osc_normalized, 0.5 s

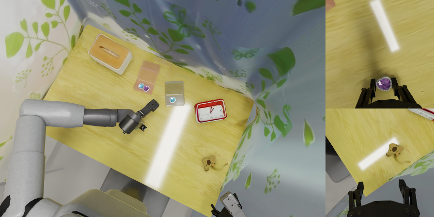R 207 -325 241, 22 38 -90, 86 -50 0, 72. L 347 113 23, 8 -4 -100, -31 -95 1, 33. Camera 308 -30 1096, 14 7 -99, 43 -90 0

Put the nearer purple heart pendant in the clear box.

[0.000, 0.000, 0.000, 0.000, 0.000, 0.000, -1.00, 0.003, -0.002, 0.200, -0.002, -0.001, -0.001, 0.30]
